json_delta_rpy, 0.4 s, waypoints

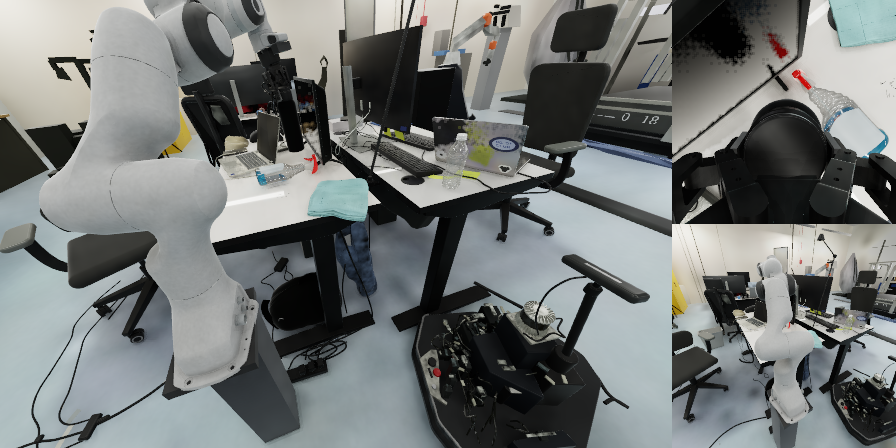R 668 -319 321, -3 -20 -98, -77 63 -10, 61. Camera -409 -209 413, 79 -20 -57, -30 -95 -8

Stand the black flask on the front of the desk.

{"arm": {"position": {"x": -139.6, "y": 63.1, "z": 0.0}, "rotation": {"roll": 1.2, "pitch": 2.1, "yaw": 14.7}, "grip": 0.25}}
